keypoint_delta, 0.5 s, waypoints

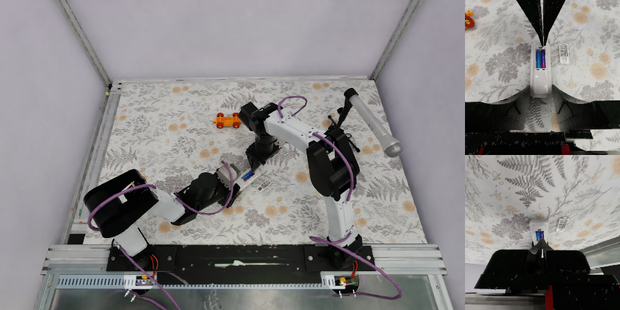R 53 898 470, 2 100 -4, 67 -4 -74, 0. L -20 935 414, 68 44 59, 65 -1 -76, 46. Camera 954, -2 86 50, 100 3 0

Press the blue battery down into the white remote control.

R509482504497499503497500503 L490513492461521528520521460
